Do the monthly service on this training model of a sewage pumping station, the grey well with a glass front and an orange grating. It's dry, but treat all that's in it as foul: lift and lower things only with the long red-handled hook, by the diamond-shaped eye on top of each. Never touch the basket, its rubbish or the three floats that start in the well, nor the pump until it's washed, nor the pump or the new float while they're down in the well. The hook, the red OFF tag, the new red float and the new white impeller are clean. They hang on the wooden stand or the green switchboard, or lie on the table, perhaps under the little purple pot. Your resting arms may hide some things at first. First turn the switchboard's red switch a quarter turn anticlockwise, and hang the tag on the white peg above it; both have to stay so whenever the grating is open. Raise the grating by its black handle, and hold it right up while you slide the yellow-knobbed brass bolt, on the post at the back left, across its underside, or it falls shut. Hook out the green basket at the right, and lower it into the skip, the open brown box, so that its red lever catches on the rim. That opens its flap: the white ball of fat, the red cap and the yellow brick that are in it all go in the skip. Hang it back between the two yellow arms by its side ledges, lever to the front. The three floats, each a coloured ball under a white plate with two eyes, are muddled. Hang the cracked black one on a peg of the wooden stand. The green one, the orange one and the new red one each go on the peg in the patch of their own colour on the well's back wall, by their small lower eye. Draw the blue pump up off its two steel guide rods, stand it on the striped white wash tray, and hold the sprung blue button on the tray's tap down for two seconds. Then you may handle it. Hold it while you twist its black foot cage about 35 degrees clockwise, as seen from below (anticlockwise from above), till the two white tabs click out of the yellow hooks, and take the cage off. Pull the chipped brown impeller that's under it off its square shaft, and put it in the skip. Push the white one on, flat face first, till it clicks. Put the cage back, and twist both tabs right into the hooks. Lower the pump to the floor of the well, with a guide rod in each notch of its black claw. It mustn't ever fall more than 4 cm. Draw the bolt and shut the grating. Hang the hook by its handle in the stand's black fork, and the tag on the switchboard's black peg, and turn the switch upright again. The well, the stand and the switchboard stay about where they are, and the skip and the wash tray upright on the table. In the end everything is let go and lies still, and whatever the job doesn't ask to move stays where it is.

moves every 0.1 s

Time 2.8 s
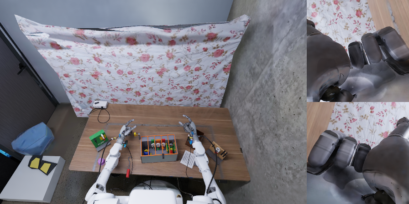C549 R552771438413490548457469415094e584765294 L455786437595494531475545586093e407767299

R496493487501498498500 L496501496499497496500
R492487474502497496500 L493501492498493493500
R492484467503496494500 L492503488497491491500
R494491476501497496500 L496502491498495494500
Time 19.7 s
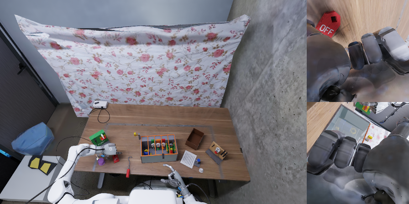C549 R510795339402501518482487402094e581759234 L410814383488593535589495545093e373731294

L501507498499504505500
L500508497498504505500
L501505498499503503500
L502501499
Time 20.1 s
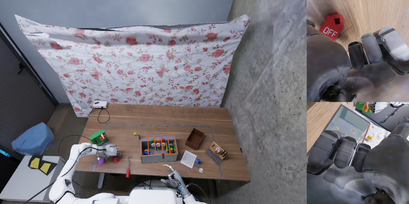C549 R510795339402501518482487402094e581759234 L410816382484593534591500542093e373731296

hold
hold
hold
hold
L501507499500501500471
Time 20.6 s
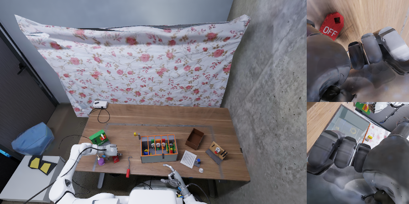C549 R510795339402501518482487402094e581759234 L411817382484593534591500542093e373731296

L501513498500501500471
L502515497499500500488
L502513497
L501510498
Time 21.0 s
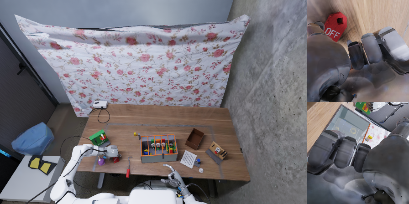C549 R510795339402501518482487402094e581759234 L411821381485593534591500541062e374733296

L500509499
L500509499
L500509499
L500508500
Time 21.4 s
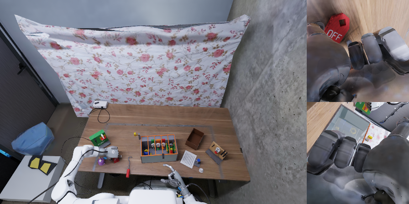C549 R510795339402501518482487402094e581759234 L411824381484593534591500541062e375735296

L500505500
L500503499
hold
hold
hold
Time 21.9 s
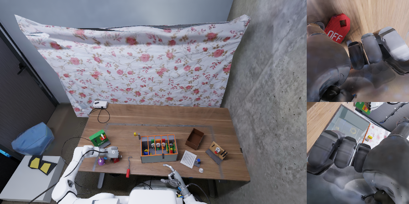C549 R510795339402501518482487402094e581759234 L411825381484593534591500541062e375735296

L499503500500500500460
L499505499500500500460
L500504499500500500462
L499504497499500500474
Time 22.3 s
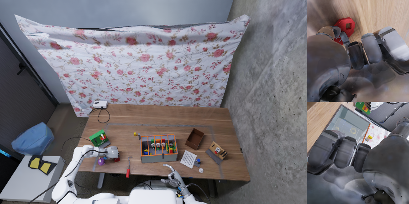C549 R510795339402501518482487402094e581759234 L411825381485593534591500541001e375735296

L500501497
hold
hold
hold
L500487501
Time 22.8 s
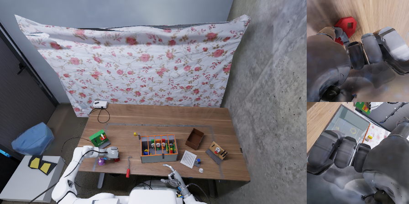C549 R510795339402501518482487402094e581759234 L411825380485593533591500541000e374734296

L499476501
L497471503507500505500
L497474503512499508500
L497482500515499510500
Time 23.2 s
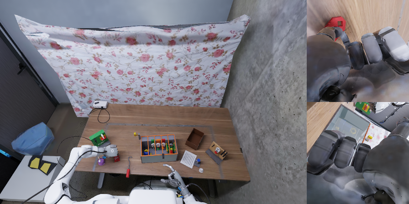C549 R510795339402501518482487402094e581759234 L410814383479587544590500543000e371728289

L496488499515499512500e497502458
L498490498515499512500e503517457
L500487501517498509500
L498484504518498509500
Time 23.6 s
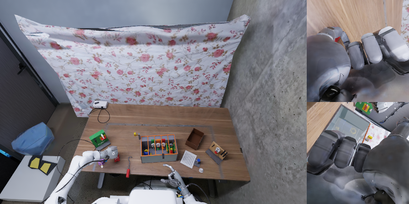C549 R510795339402501518482487402094e581759234 L408811384466573560589504545000e371731275

L498487502516498510500
L499487503516498510500
L499487504517498509500
L499489503516498509500
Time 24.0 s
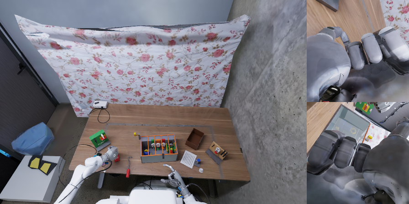C549 R510795339402501518482487402094e581759234 L405804387454547575586505550000e373735261

L498491503516498510500
L499491504516498510500
L500493502515498509500
L499494503515498509500
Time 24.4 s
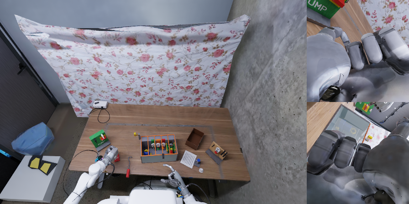C549 R510795339402501518482487402094e581759234 L403800390447523581584506554000e376738254

L498495504516498509500
L497497504515498509500
L496499504515498509500
L495497506516498509500
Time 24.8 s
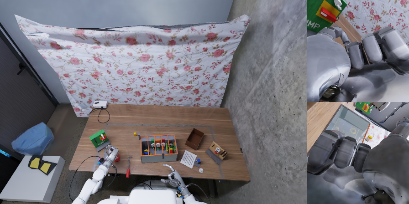C549 R510795339402501518482487402094e581759234 L400795393443492582582504557000e380743251

L495498507515497509500
L494499507515497509500e503512515
L495499509516498509500e501511521
L495503509510499506500
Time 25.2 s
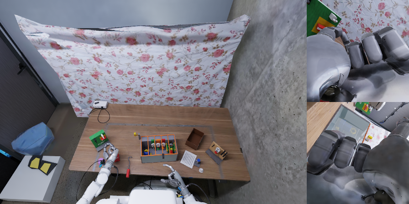C549 R510795339402501518482487402094e581759234 L398793396443467575580500561000e381748256

L496506508503499502500
L495500507e491493516
L495499506502500501500e487489518
L497500507
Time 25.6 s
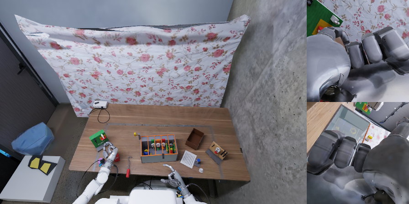C549 R510795339402501518482487402094e581759234 L396793399443464574579500561000e380747261

L497503506
L497500505501500501500
L498499503e494494510
Le494493508
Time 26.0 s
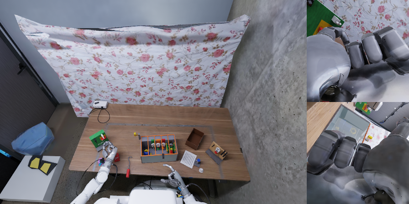C549 R510795339402501518482487402094e581759234 L394793401443463573579500561000e379746264

L502501501
L502501500
hold
hold
L509502490497498498540
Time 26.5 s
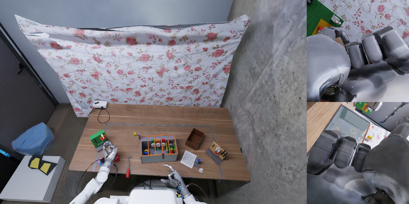C549 R510795339402501518482487402094e581759234 L395794400442463573579500562007e378745265

L518505480494496497540
L522510480488495495540
L518513486484494493523e490483503
L515509493484496493513e488481510
